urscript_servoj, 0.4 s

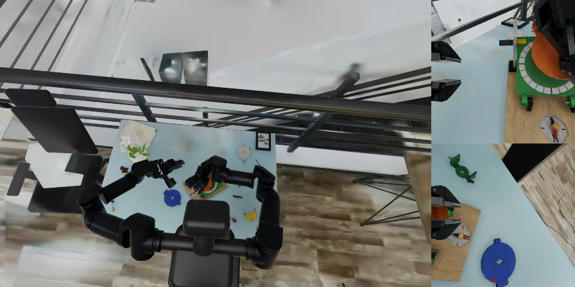R joints -56 -15 92 -89 -6 18 76, 258 77 148, -53 18 -83, 57 80 -19, 18. L joints -36 70 -70 -105 -35 -13 -19, 416 203 166, 41 -57 -71, -41 58 -70, 26. Camera 72 -22 1427, 37 1 -93, 8 -100 2
servoj([-0.9848, -0.2570, 1.6023, -1.5530, -0.1031, 0.3187, 1.3225]) # right
rq_move(212) # right
servoj([-0.6259, 1.2142, -1.2273, -1.8359, -0.6145, -0.2342, -0.3253]) # left
rq_move(193) # left

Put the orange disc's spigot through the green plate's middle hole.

servoj([-0.9705, -0.2181, 1.6337, -1.4158, -0.0840, 0.2013, 1.3315]) # right
rq_move(255) # right
rq_move(189) # left
